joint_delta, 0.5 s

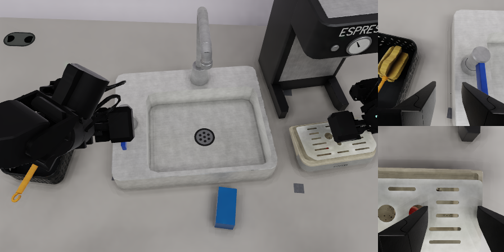R joints -11 114 66 -29 -3 -22, 388 -384 68, 26 1 -96, 21 -98 4, 55. L joints -33 78 49 -26 -22 -33, 318 203 174, 60 7 -80, 12 -99 0, 30. Camera -4 -6 710, 52 2 -85, 4 -100 0

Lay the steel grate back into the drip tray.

R507521503521511504497 L500500500500500500501
